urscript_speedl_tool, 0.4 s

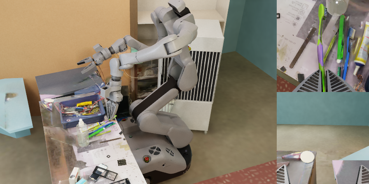R -412 1074 1876, -86 37 -35, -38 -1 93, 119. L -167 1151 1414, -15 95 -26, -74 6 67, 7. Base. Camera 1254, 0 56 83, 100 0 0

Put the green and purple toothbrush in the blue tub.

speedl(in_tool([0.000, 0.000, 0.000, 0.00, 0.00, 0.00]), a=5) # right
rq_move(2) # right
speedl(in_tool([-0.003, 0.009, -0.010, 0.00, 0.00, 0.04]), a=5) # left
rq_move(255) # left
set_base([0.000, 0.000, 0.000])
